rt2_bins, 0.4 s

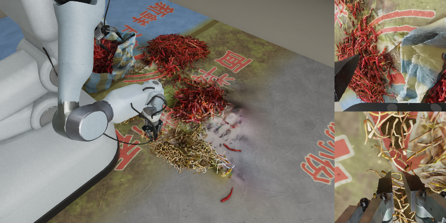R 166 -275 14, 0 1 -100, 97 -24 0, 15. L 379 218 202, 39 -43 -81, -65 49 -58, 101. Camera -344 -845 990, 51 48 -72, 69 -73 0

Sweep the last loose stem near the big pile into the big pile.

0 127 116 128 128 128 128 218 128 128 128 128 128 128 0
